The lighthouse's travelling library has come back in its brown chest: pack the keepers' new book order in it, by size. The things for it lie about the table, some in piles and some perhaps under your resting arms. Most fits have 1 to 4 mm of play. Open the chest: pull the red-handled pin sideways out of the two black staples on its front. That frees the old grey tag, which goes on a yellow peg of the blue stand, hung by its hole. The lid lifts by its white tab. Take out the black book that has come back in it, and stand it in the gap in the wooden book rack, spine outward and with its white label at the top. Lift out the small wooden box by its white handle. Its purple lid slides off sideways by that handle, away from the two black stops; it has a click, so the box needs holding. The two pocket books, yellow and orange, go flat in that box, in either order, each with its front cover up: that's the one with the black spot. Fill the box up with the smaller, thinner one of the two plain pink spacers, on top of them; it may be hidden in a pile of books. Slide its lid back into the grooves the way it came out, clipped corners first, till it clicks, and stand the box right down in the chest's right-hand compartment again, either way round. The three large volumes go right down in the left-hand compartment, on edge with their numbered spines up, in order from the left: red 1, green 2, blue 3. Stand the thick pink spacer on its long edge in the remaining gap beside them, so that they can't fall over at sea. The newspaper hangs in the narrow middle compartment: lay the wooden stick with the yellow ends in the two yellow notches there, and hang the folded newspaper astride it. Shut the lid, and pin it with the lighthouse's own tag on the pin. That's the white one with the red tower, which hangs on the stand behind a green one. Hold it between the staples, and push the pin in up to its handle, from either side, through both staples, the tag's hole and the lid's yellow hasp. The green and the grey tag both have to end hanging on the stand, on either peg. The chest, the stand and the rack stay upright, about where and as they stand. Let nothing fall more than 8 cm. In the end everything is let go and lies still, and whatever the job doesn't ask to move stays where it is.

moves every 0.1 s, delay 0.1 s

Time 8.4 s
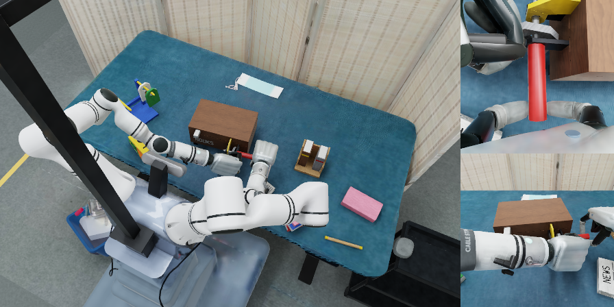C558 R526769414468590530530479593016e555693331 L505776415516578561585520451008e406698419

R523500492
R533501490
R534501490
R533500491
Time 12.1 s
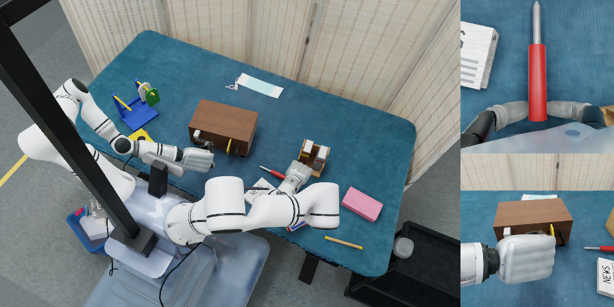C558 R558785399471594518553500585016e559687328 L481764413516583554591508460008e386688423

R500500499500500500517 L514464511495492500499
R500500499500500500505 L509478507496495500499
L509478507496495501499
L510472509495493502499
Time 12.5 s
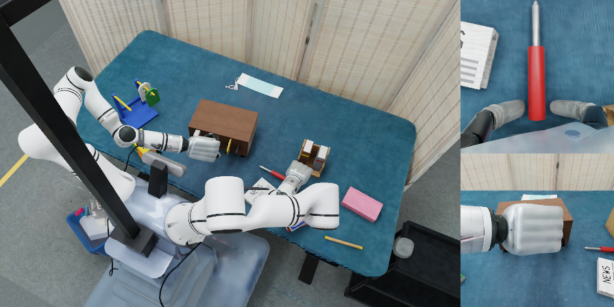C558 R558785399471594518553500585028e559687327 L485754416510587549595507469008e391680427

L515463510495493500499
L509477507497496500499
R502493499 L507477508497494501499
R504486497 L507471510495491501499e521462502
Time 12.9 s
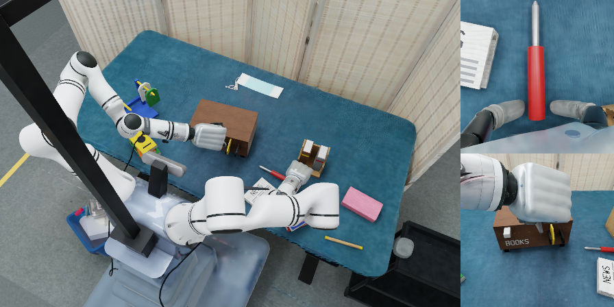C558 R558784399471594518553500585028e559686327 L489743419504590543597507477008e399668429

R506484497 L512463512495490500499
R507481497 L506465514495487500499
R507478496 L501464514494484500499
R505485498 L495469515494483500499
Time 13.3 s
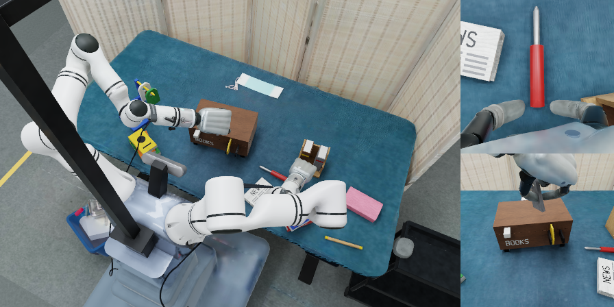C558 R561776398471594518553500585028e561680326 L491729424496594534600506496008e405653428

R501495499 L491474514494482499499
L486480513495481499499
L484482513496482500499
L482486512496482500499
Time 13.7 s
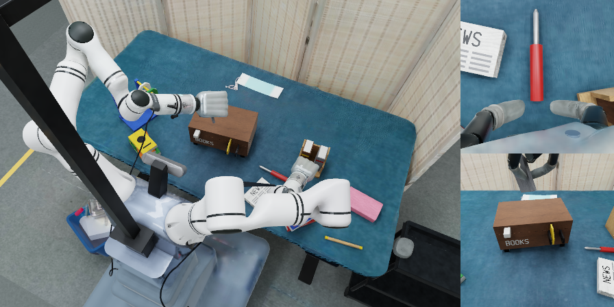C558 R561775397471594518553500585028e562678325 L486721429488596524597506521008e408643426

L480487513496481499499
L478490512496481499499
L477491512497482499499
L476493511497482499499
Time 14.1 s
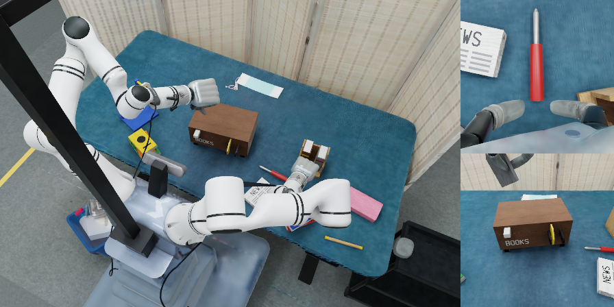C558 R561775397471594518553500585028e562678325 L477717434484598514588508547008e409638424

L475494511497481499499e502488494
L474494512497481500499e502488494
L474494513498481500499
L474495512498480499499
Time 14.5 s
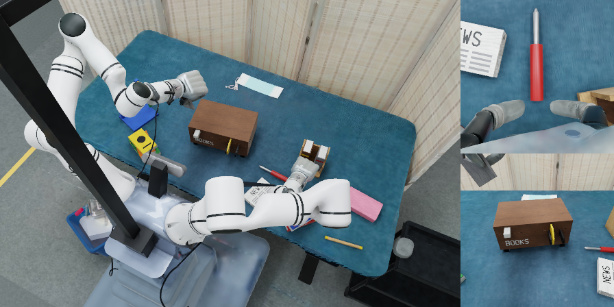C558 R561775397471594518553500585028e562678325 L466716438482598504572510568008e409635422

L474496512497481499499
L474497512497481499499
L473497512497480499499
L473499512497481500499
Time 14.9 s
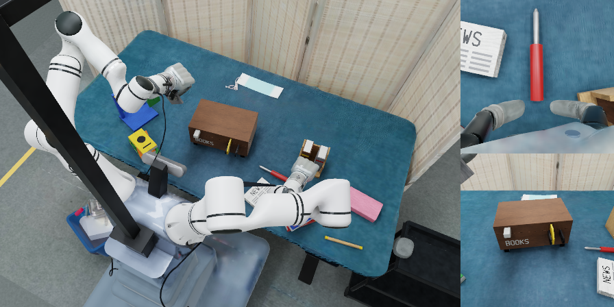C558 R561775397471594518553500585028e562678325 L455715442483598494551514585008e407633422

L473500512497481499499
L473502511497480499499
L472503512497480500499
L473507511497480501499
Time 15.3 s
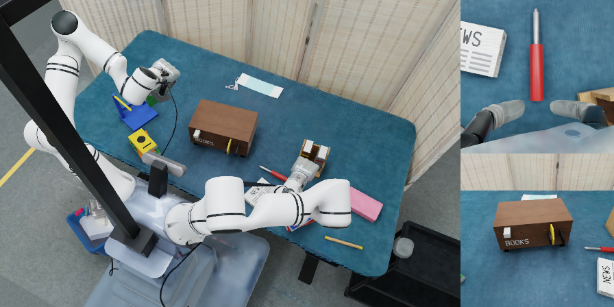C558 R561775397471594518553500585028e562678325 L444716446486598485527518595008e405634423

L472510511497480501499
L473515509496480501499
L472518509496480501499
L475524507496482502499
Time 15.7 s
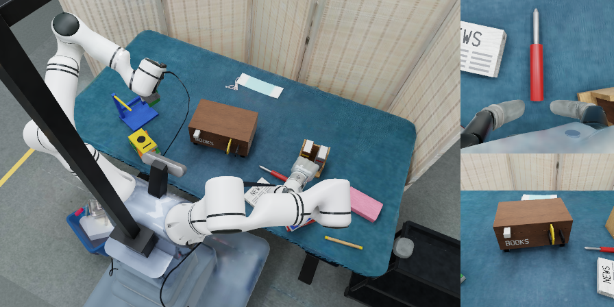C558 R561775397471594518553500585028e562678325 L433722450490597477499523597008e404638424

L477528506497483502499
L483523504498488502499
L486524504498490503499
L488529504498490502499
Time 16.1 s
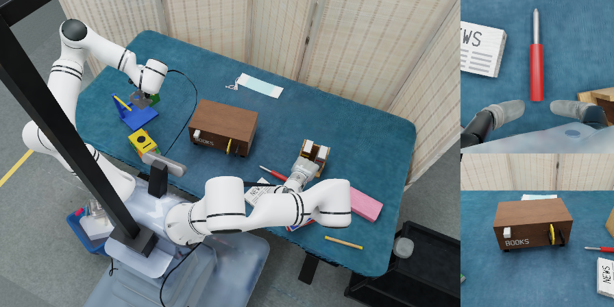C558 R561775397471594518553500585028e562678325 L426732452492596472480526594008e405645427

L486533502497490502499
L490523502498493502499
L493518502499494502499
L494517503499494501499
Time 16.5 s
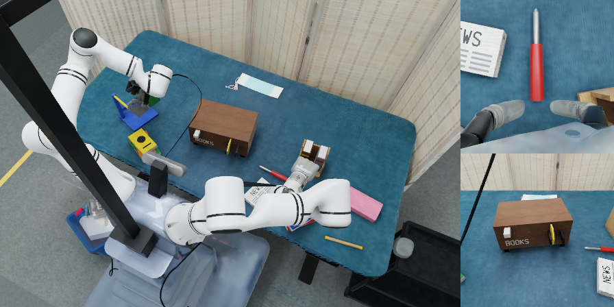C558 R561775397471594518553500585028e562678325 L422742453493594468469529591008e407652428

L493517502499495501499
L494514502499496501499
L496511501500497501499
L496509502500497501499
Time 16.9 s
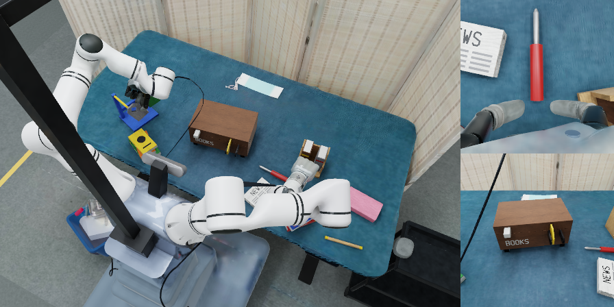C558 R561775397471594518553500585028e562678325 L420748453494594466463530588008e408656429

L497507502
L496507502500498501499
L497507501500498501499
L497507501500497500499
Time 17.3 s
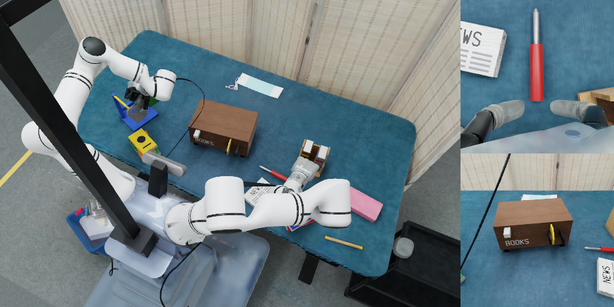C558 R561775397471594518553500585028e562678325 L419751453493593465460530587008e409659429

L498505502
L498502502
hold
hold
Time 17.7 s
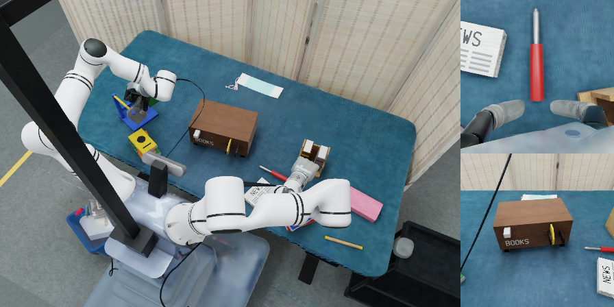C558 R561775397471594518553500585028e562678325 L418752453494593465459530586008e410660429

hold
L500500501498492501499
L500501500496484501499
L501501501498488500499
L498501503499496500499
L498500503
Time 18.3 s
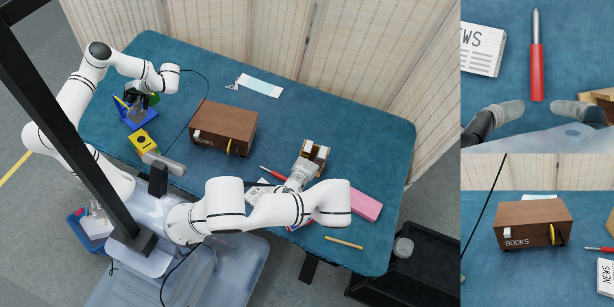C558 R561775397471594518553500585028e562678325 L418753454498592461447532579008e411662428

L497500504
L495500505
L495500505
L495500506
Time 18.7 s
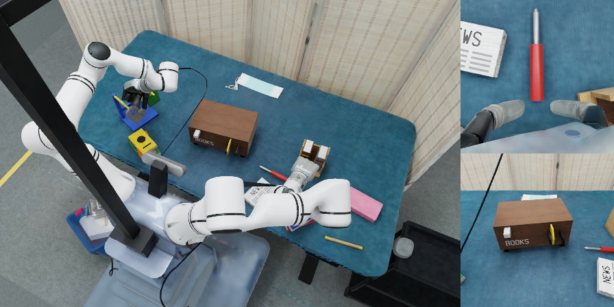C558 R561775397471594518553500585028e562678325 L416753455498592460447533578008e410662429

L495500506
L495499506
L495499506
L495500506
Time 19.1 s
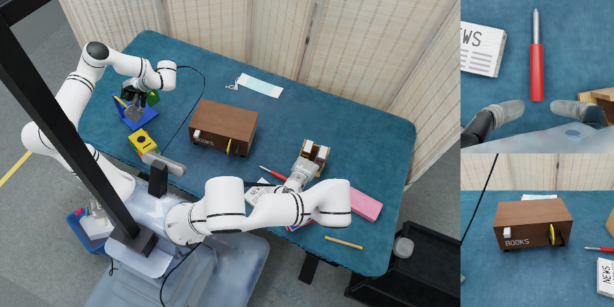C558 R561775397471594518553500585028e562678325 L415753457498592460447533578008e409662429

L495500505
L496500505
L495499507
L495499506
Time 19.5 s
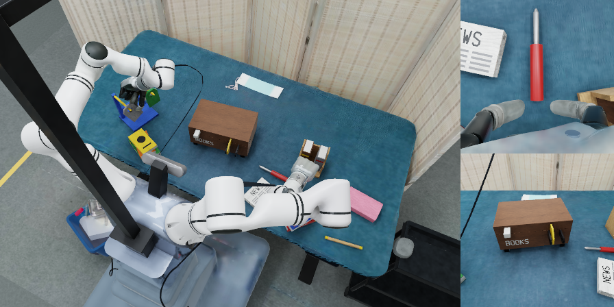C558 R561775397471594518553500585028e562678325 L413754459498592460447533578008e408663429

L495499506
L495500506
L495500506
L495500505
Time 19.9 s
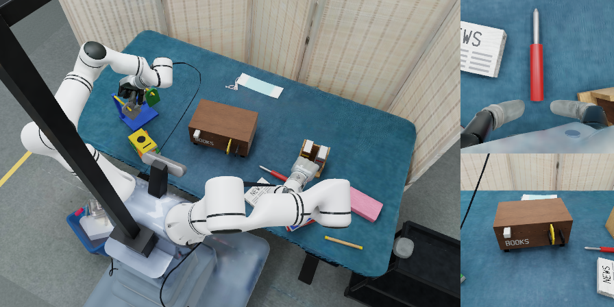C558 R561775397471594518553500585028e562678325 L411754460498592460447533578008e407663429

L494499506
L495499506
L495499506
L495500506
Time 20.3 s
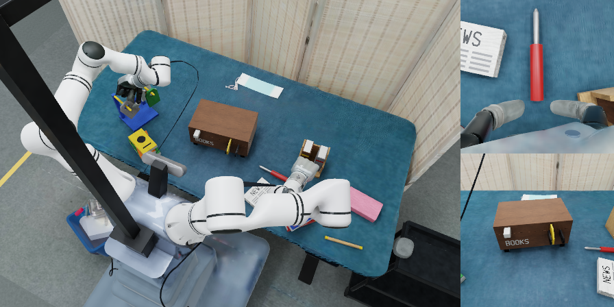C558 R561775397471594518553500585028e562678325 L410754462498592460447533578008e406663429

L495500505
L495500505
L494499506
L495499506
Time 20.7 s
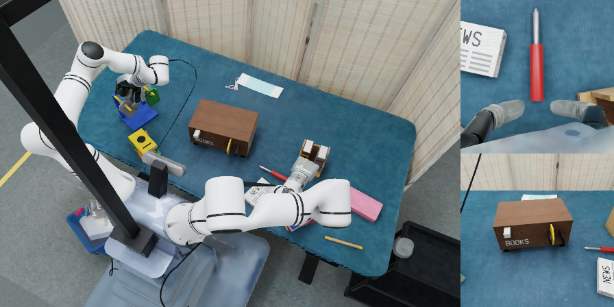C558 R561775397471594518553500585028e562678325 L408754464498592460447533578008e405663429

L497501504
L499504502
L499503501
hold
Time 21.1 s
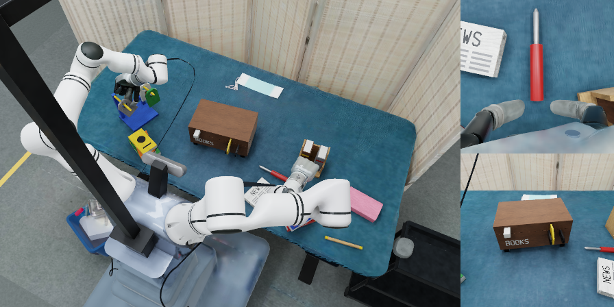C558 R561775397471594518553500585028e562678325 L407755465498592461447533578008e405663429

hold
hold
L500500500500500500520
L500500500500500500520
L500500500500500500510
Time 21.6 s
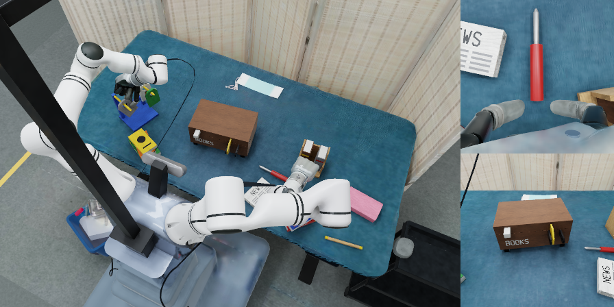C558 R561775397471594518553500585028e562678325 L407755465498592461447533578014e405663429

hold
hold
hold
hold
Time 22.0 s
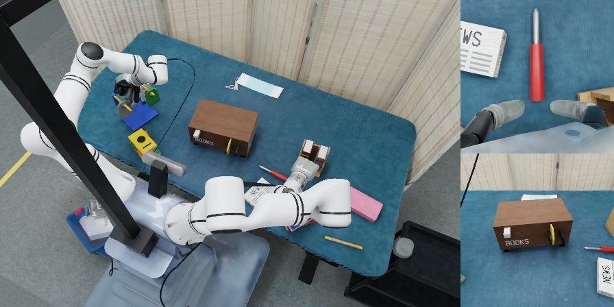C558 R561775397471594518553500585028e562678325 L407755465498592461447533578015e405663429

hold
L500487505
L500474511
L508464513504505499508
L514462510506510499508
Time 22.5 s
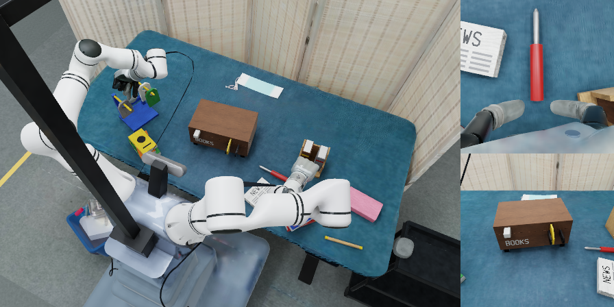C558 R561775397471594518553500585028e562678325 L407747468497592462449531580017e403658429

L516471506505516498515
L515481505506518496513
L513489502505519495514
L510492502505519495509
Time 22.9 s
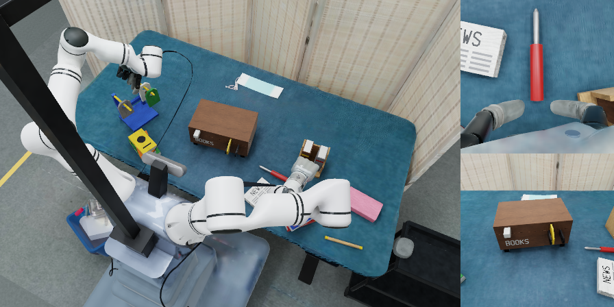C558 R561775397471594518553500585028e562678325 L413738470493595470471527592032e397649428

L509494503505518494510
L508496503505518493508
L508497504505519493510
L507497503504519494508
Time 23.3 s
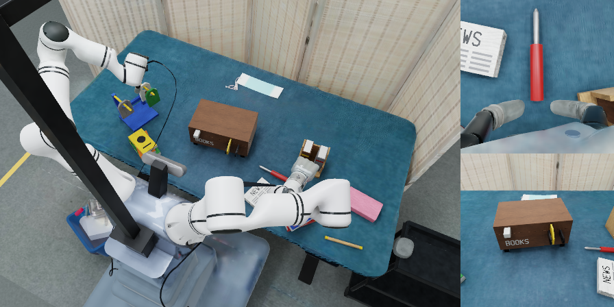C558 R561775397471594518553500585028e562678325 L417737471495598479499521598041e387644426

L507498503504518493509
L507498503504518493507
L507499503504519493510
L508500504504519493509
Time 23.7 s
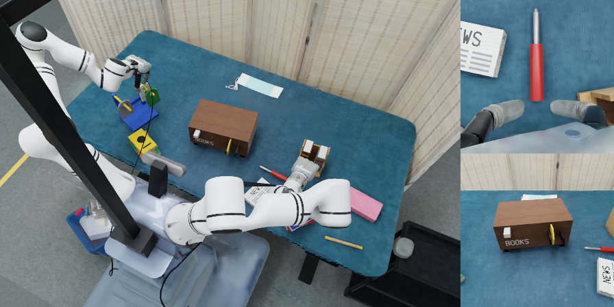C558 R561775397471594518553500585029e562678325 L420736473500599485527514595049e374643422

L507501503504518493512
L507502504504518493510
L506505504503518493516
L505507506502517494513
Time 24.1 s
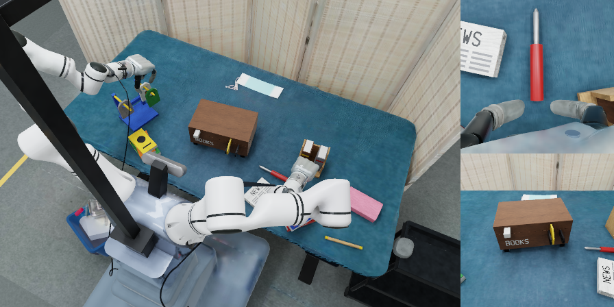C558 R561775397471594518553500585029e562678325 L423738475507599490552505585063e363646416

L504506503501511496507
L504505502500507497510
L504505503500507497510
L503506503500506497506
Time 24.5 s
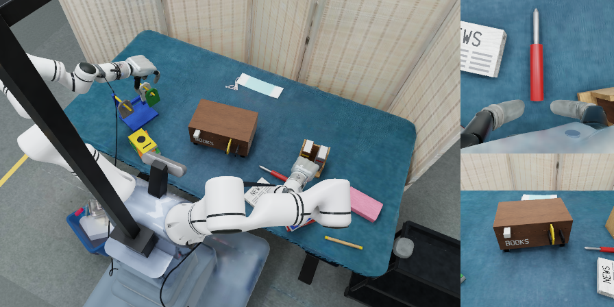C558 R561775397471594518553500585029e562678325 L424740476510599489564502577073e356652413

L503506503500506498500
L504505503500507498500
L503504503500506497500
L501502501500502498500
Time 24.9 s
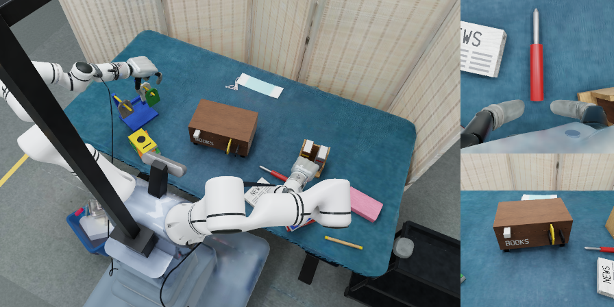C558 R561775397471594518553500585029e562678325 L425743477512599488571500571073e354657412

hold
L502499500
L502499500
hold
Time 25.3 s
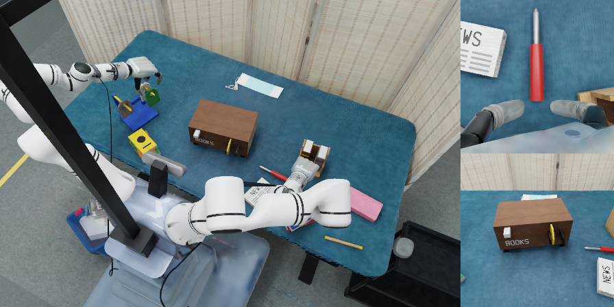C558 R561775397471594518553500585029e562678325 L425743477512599488570500571073e353659411

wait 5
L501506499
L502511498500501500500
L501513498
L499512499
L500510499
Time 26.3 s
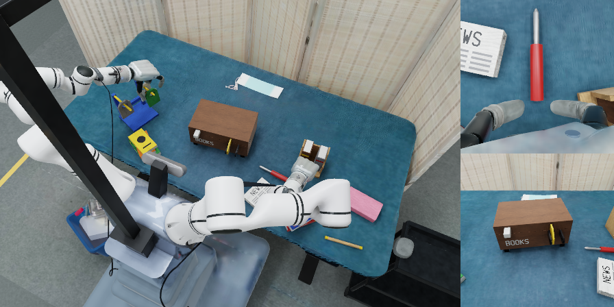C558 R561775397471594518553500585029e562678325 L427747476512598488571500570073e353663411

L500509499
L499507500
L498505500
L497503501500500500460
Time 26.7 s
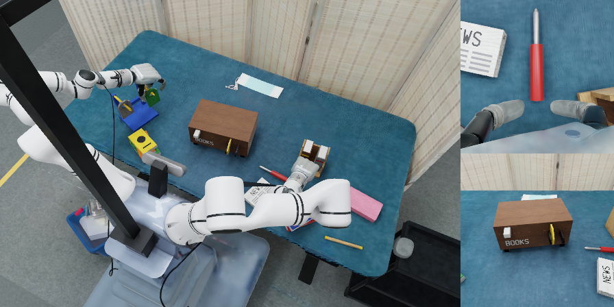C558 R561775397471594518553500585029e562678325 L427750475513598488571500570073e353666411

L498501501500500500460
L498500501500500501460
L498500501500500501460
L498501501500500500460
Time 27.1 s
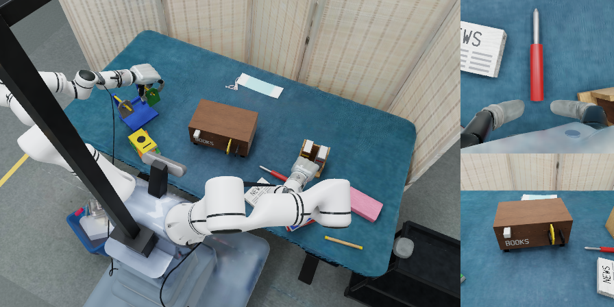C558 R561775397471594518553500585029e562678325 L427750475512598488571500570053e353666411

L499501500500500500460
L507495492
L516490485500499500490
L523490477501499500490
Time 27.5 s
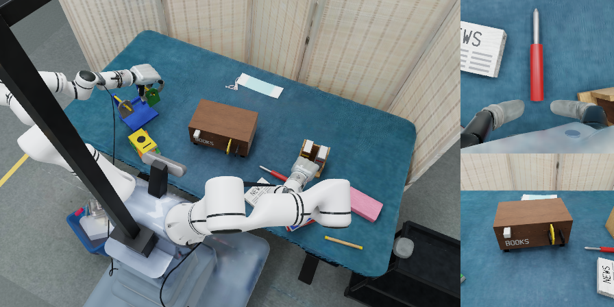C558 R561775397471594518553500585029e562678325 L430749473512598488571500570053e354665412

L523494473503499500490
L514498482
L509497479507498497490
L507494473515496496490
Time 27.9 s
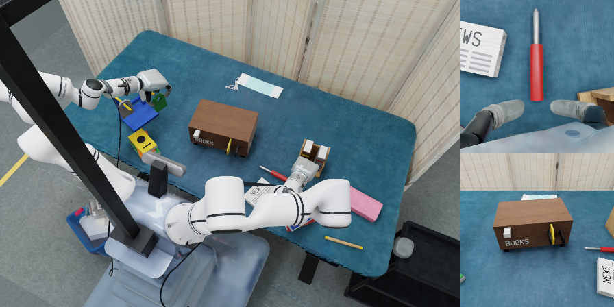C558 R561775397471594518553500585029e562678325 L435746465513599496569494572053e354668412

L509496475509498496490e494531488
L507496477510497496490e498534486
L505494473517496497490
L504499461516495493490
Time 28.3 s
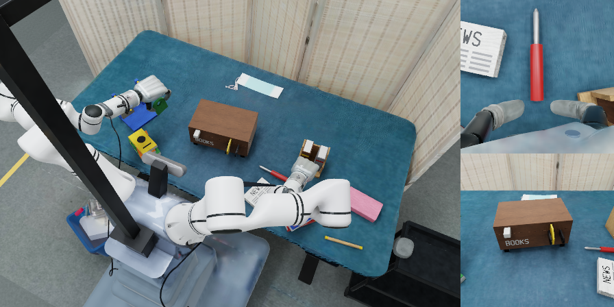C558 R561775397471594518553500585029e562678325 L438744454517597516566476571053e351683402

L498501465516495492490
L485509471514496493490
L476516476512498494490
L474517483510498497490
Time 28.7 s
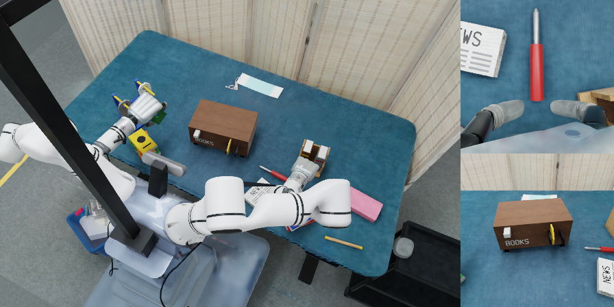C558 R561775397471594518553500585029e562678325 L433746442528589536557454568053e349698385

L473515490506501497490
L469514496502502496490
L463515500502502498490
L477510500
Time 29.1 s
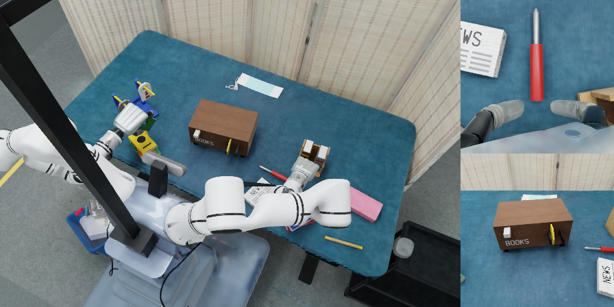C558 R561775397471594518553500585029e562678325 L422752439536585539555447565053e345695381

L484501508496504501490
L488494513491507500490
L487492517492507501490
L493495510495504501490
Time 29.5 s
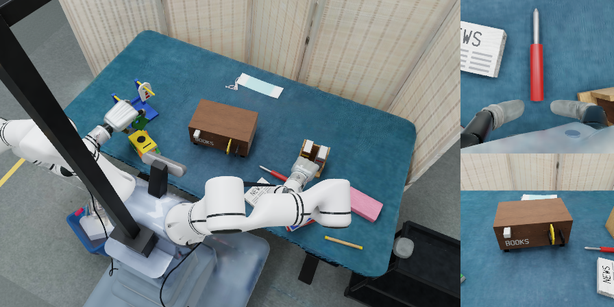C558 R561775397471594518553500585029e562678325 L416751443538588529559453565053e342686386

L495496508496503501490
L498495507495504500490
L497494509496503501490
L497496507496503501490
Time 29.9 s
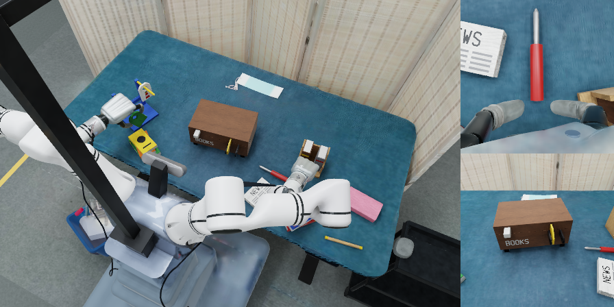C558 R561775397471594518553500585029e562678325 L415749447539590522562457566053e341677391

L497496507496503501490
L497496507497503502490
L498496507497502501490
L499497505497502500490
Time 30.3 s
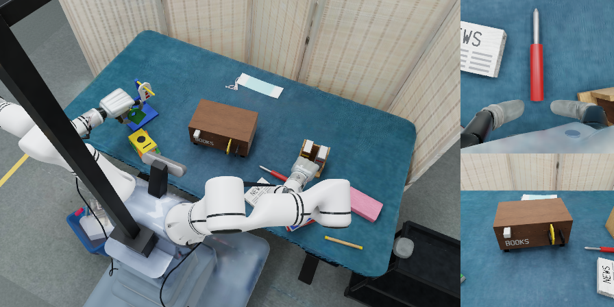C558 R561775397471594518553500585029e562678325 L414748449539591515565462566053e341671394

L499499503
L499500501
hold
hold
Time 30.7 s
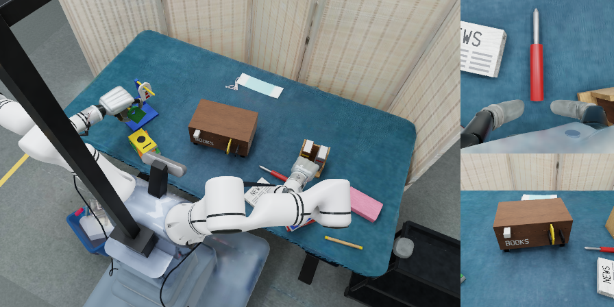C558 R561775397471594518553500585029e562678325 L413748450539591514565462566053e342670395

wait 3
L502500500503498503490
L504501499506497506490
L502501499503497502490
L498501502
L495501504
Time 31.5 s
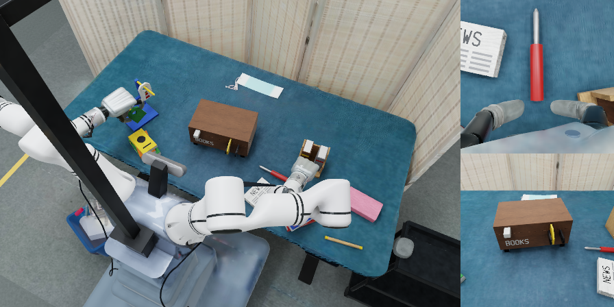C558 R561775397471594518553500585029e562678325 L414748450534592520566462565053e341671394

L495501505
L495500505
L495500505
L495500505
